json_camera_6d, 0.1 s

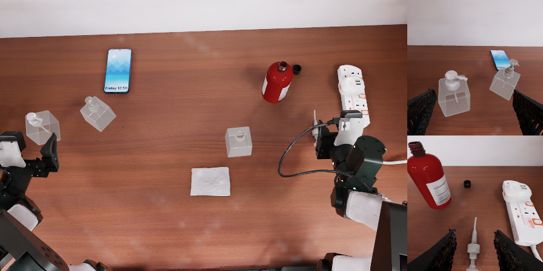R 321 -28 871, -3 -70 71, 100 -3 1, 41. L -404 6 819, 7 -79 60, 100 4 -6, 85. Camera 899, -1 -39 -92
{"right": {"position": [0.321, -0.028, 0.871], "rotation": [-0.017, -0.714, -0.700, 0.999, -0.035, 0.010], "gripper": 0.041}, "left": {"position": [-0.404, 0.006, 0.819], "rotation": [-0.021, -0.606, -0.795, 0.998, 0.040, -0.056], "gripper": 0.085}}

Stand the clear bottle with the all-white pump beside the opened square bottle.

{"right": {"position": [0.322, -0.036, 0.858], "rotation": [-0.027, -0.689, -0.725, 0.999, -0.053, 0.013], "gripper": 0.041}, "left": {"position": [-0.422, 0.015, 0.836], "rotation": [-0.047, -0.599, -0.800, 0.997, -0.081, 0.003], "gripper": 0.085}}
